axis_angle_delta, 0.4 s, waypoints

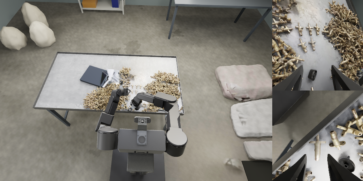R 402 60 51, 1 14 -99, 64 76 12, 36. L 532 137 148, 55 -53 -65, -24 -84 49, 49. Camera -194 29 1373, 52 2 -86, 5 -100 1

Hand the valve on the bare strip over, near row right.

right position: 0.3 0.2 -2.2; rotation: 0.50 0.12 -0.86 0.5; gripper: 3.7
left position: 0.0 0.1 0.0; rotation: -0.62 0.61 0.49 0.2; gripper: 5.1
